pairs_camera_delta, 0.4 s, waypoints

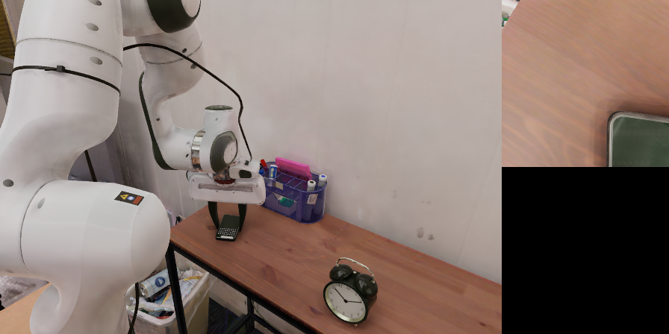R -59 161 1035, 3 88 48, 98 6 -17, 58. Camera 653, -3 -88 -48

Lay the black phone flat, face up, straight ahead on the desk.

position x=-1 y=-20 z=-11 rotation rx=+0.1 ry=+0.2 rz=+0.1 grip=-8
